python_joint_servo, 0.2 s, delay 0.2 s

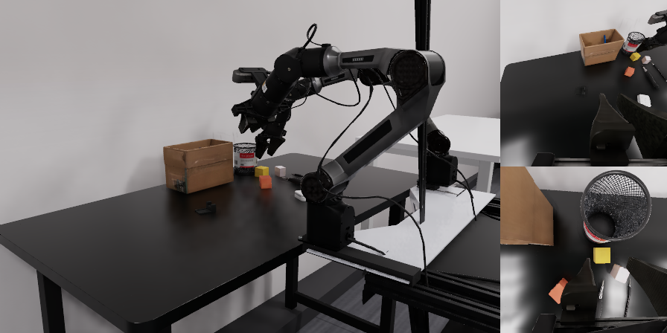R joints 30 126 -105 -9 50 30, 479 -68 83, 38 4 -92, 11 -99 0, 62. L joints 1 45 -37 -17 41 27, 242 270 234, 72 -16 -68, -23 -97 -1, 24. Camera -480 1046 392, 66 -72 -24, -73 -68 1
right.servo_j([0.528, 2.198, -1.824, -0.164, 0.869, 0.521])
right.gripper.move(0.062)
left.servo_j([0.018, 0.789, -0.649, -0.301, 0.716, 0.465])
left.gripper.move(0.024)

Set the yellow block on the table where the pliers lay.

right.servo_j([0.530, 2.218, -1.811, -0.170, 0.833, 0.532])
left.servo_j([0.041, 0.722, -0.571, -0.332, 0.719, 0.488])
